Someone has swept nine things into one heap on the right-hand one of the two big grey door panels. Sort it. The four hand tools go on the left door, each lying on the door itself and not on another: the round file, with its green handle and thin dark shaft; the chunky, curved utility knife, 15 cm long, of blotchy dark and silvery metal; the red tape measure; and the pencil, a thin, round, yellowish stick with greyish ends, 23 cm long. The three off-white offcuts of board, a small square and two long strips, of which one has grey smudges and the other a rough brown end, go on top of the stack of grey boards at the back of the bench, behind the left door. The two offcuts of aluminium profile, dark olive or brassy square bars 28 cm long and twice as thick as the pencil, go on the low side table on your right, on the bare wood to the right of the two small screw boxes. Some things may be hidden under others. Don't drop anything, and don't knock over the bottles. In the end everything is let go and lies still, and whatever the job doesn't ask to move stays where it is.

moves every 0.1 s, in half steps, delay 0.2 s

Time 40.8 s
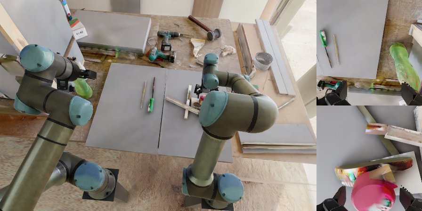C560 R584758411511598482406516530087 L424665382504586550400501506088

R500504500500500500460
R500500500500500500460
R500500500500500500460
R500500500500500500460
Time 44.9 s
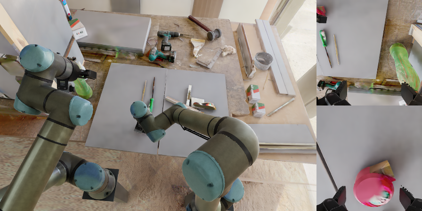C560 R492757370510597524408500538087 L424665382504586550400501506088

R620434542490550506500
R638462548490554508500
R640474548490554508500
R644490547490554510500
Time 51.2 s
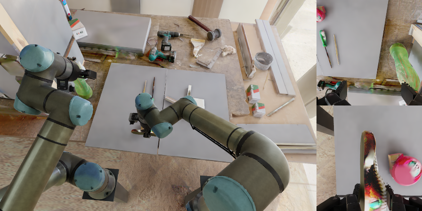C560 R492746348504600499512501599043 L424665382504586550400501506088

R475570487
R486552493
R498530500
R498524498
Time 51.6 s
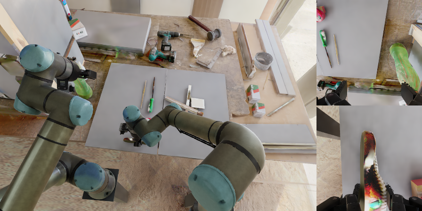C560 R482760342506600499512501599043 L424665382504586550400501506088

R500512500500500500518
R500504500500500500518
R500500500500500500518
R500500500500500500512
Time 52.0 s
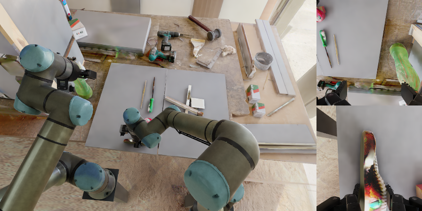C560 R481764342506600499512501599047 L424665382504586550400501506088

hold
hold
R502472502
R504444502
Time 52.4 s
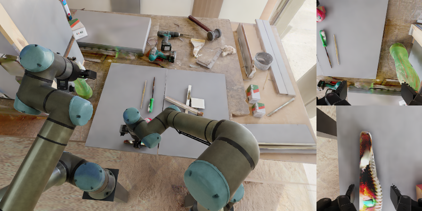C560 R481764342506600499512501599061 L424665382504586550400501506088

R516398507500484498500
R527374513500470494500
R545358520502456492500 L522516507502512500460
R555358523502454490500 L543532514502522500460
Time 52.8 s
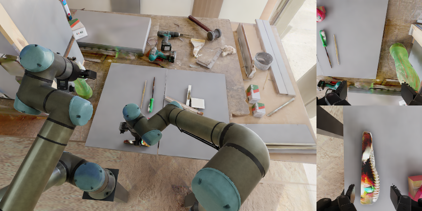C560 R483752343508600498507501600061 L424665382504586550400501506088

R571362529504450490500 L577556524504540500460
R576366533504450490500 L596570532504550500474
R584372534504450492500 L614582535506560498490
R586374534504450492500 L616586537506560498500
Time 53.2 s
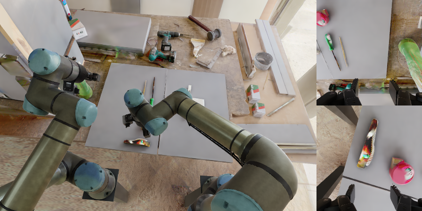C560 R494727347514599503477501597061 L433672385513585550403501523050

R590376536506450492500 L618586537506562498500
R592376536508450490500 L618588537506562498500
R592378536508450492500 L618586537504562496500
R592378536508450492500 L616588535504562496500
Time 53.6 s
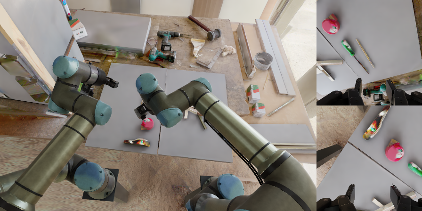C560 R510704353517598510447500585061 L454687392533583545419501558044

R592378536508450494500 L618588537504562496500
R592378536508452494500 L618588535504562496500
R592378536508452494500 L618586535504562494500
R592378536510450494500 L616584535504562494500
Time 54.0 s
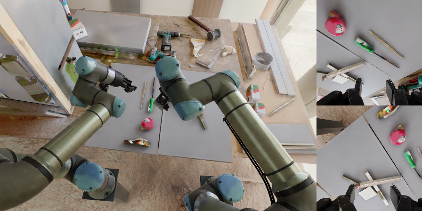C560 R527682360517596520423500564061 L476703398550581530448500585044

R592378536510450496500 L616586535502562494500
R592378536510450498500 L616586535502562494500
R586386534510454498500 L616590533502562494500
R580392530510456498500 L614592531500562494500
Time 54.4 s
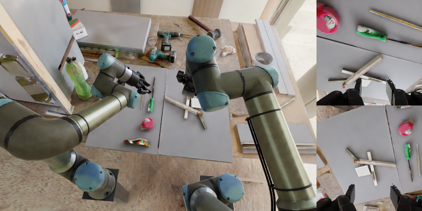C560 R544659366512594531407500536061 L497719405561578509485500599044

R561418521508466498500 L609598527500562494500
R545438516506474500500 L605600523498562492500
R522470507502488500500 L593604514498558494500
R510486504 L580600506498554494500
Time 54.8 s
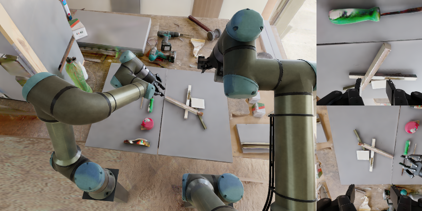C560 R557641372504592538401500511061 L518736410563576484525500597044

L554582497498534496500
L536564494500518498500
L516532495
L508514500
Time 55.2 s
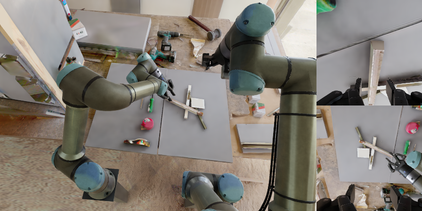C560 R559639372503592538400500508061 L531753411558573465552500585044

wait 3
L502506500
L506510498
L510514496
L512514493
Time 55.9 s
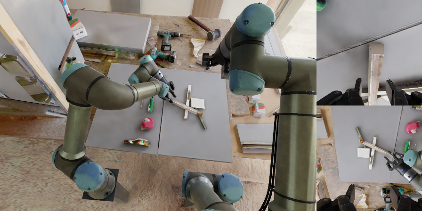C560 R559639372503592538400500508061 L533756411557574465553499585044

L510514494
L508514496
L508514494
L510514494
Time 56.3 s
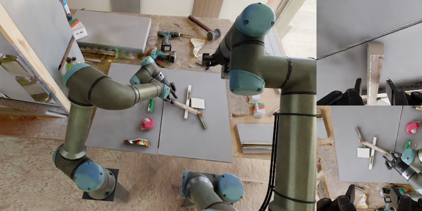C560 R559639372503592538400500508061 L534759410558574465553499585044

L510514492
L510514494
L508512494
L508512494
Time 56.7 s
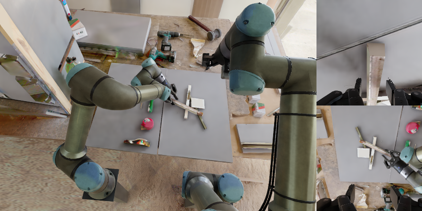C560 R559639372503592538400500508061 L536761409558574465553499585044

L504508496500500502460
L502504496500500502460
L500500498500500502460
L500498500500500500476
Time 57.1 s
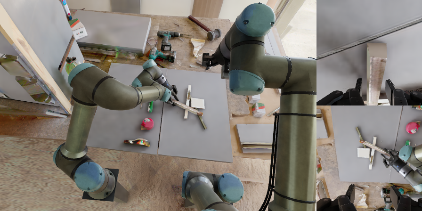C560 R559639372503592538400500508061 L537763408557574465553499585033

L500498500500500500481
L500498500500500500481
L500484500500500500481
L500470500
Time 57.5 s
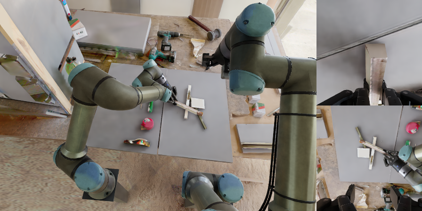C560 R559639372503592538400500508061 L537763408557574465553500585020

L498438506
L496420510500496500490
L480404543500478500490
L463404572500458502490
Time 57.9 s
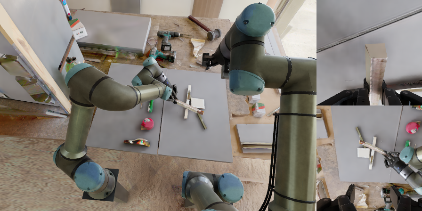C560 R559639372503592538400500508061 L537756409557574464553500585020

L443428609502446502490
L438454623502446502490
L430474635502446502490
L432478633500446502490
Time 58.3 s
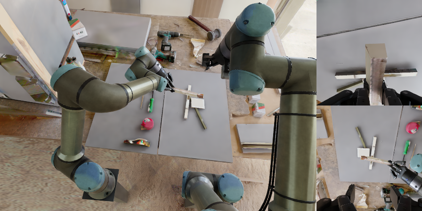C560 R559639372503592538400500508061 L530741423563575480530500595020

L430480633500446502490
L430482633500446500490
L430482633500446502490
L430480633498446502490
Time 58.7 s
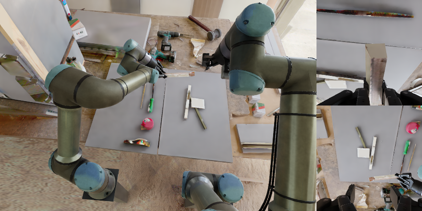C560 R559639372503592538400500508061 L517736447565576503496499600020

L430480633498448502490
L428480633498448500490
L428482633500446502490
L428482632500446502490
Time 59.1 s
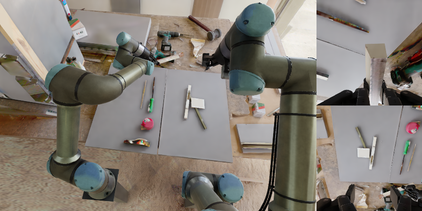C560 R559639372503592538400500508061 L505732472560577524463500593020

L428482632500446502490
L428480632498446500490
L428484633498446500490
L428488633498446502490
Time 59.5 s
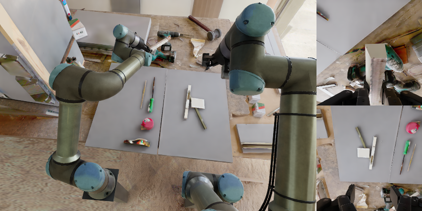C560 R559639372503592538400500508061 L492728497547577543433499574020

L430504633498446502490
L432516633496446500490
L442546629496446500490
L448564623498446500490
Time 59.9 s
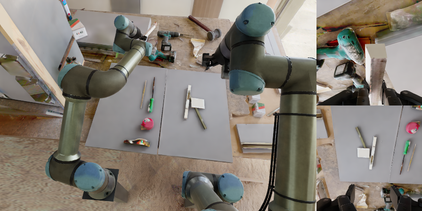C560 R559639372503592538400500508061 L479726521529578556412499547020

L466582596498456502490
L479584573498466500490
L494572542498484500490
L497554528500494500490
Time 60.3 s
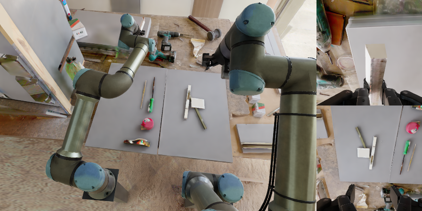C560 R559639372503592539400500508061 L470736542510579561402499517020

L501534514
L498526510
L498516504498500500518
L498510502500500500518
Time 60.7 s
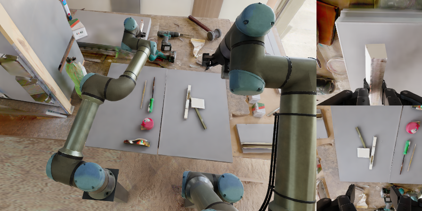C560 R559639372503592539400500508061 L470745547507579561401499513020

L500504500500500500518
L500506500500500500509
hold
hold
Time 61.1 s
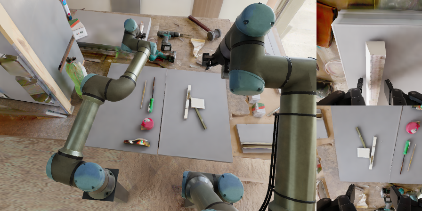C560 R559639372503592539400500508061 L470747548507579561401499513038

L500506498
L500504498
hold
L500496502
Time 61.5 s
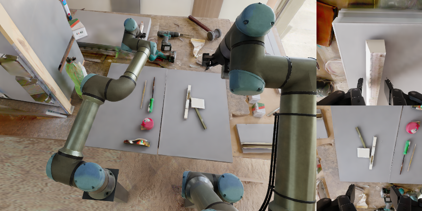C560 R559639372503592539400500508061 L470747548507579561401499513038

L500494502
hold
L500506498
L500504498
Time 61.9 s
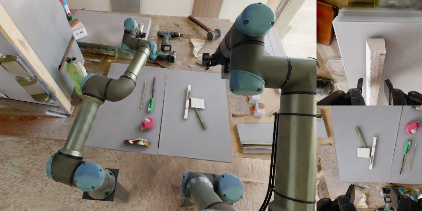C560 R559639372503592539400500508061 L470746548507579561401499513038

hold
L500496502
L500496502
hold
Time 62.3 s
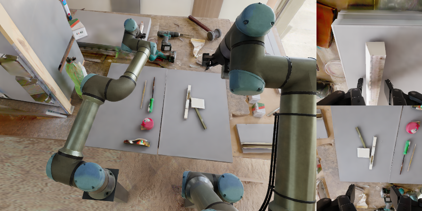C560 R559639372503592539400500508061 L470747548507579561401499513038

L498506498
L500504498
hold
L500496502
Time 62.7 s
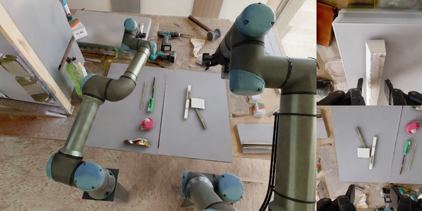C560 R559639372503592539400500508061 L470747548507579561401499513038

L500494502
hold
L500506498
L500504498
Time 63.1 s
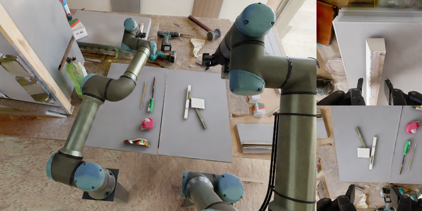C560 R559639372503592539400500508061 L470746548507579561401500513038

hold
hold
L500496502
L500496502
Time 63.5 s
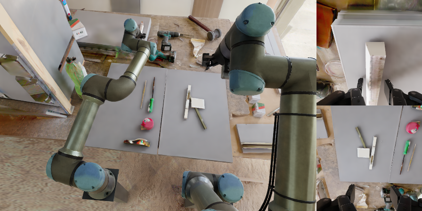C560 R559639372503592539400500508061 L470747548507579561401499513038

hold
L500506498
L500506498
hold
